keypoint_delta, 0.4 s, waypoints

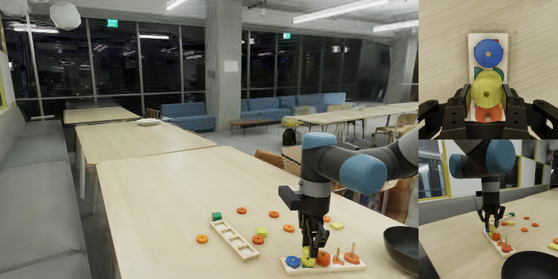R 261 445 639, 0 100 0, -8 0 100, 34. Camera 509, 0 23 97, 100 1 0

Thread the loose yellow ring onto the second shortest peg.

R499505500497499534502499467
